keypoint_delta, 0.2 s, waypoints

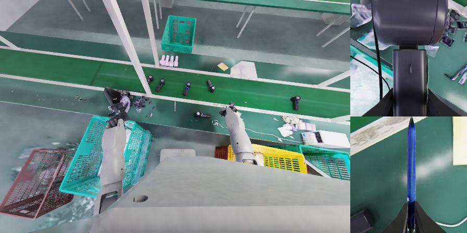R 481 884 345, 21 93 30, 82 0 -57, 8. L -411 760 275, -23 81 54, 91 -1 41, 31. Base. Camera 998, 1 94 33, 100 -1 0

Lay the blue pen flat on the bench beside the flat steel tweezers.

R500500500506500495493500505 L500500500472500488529500513 B503509500
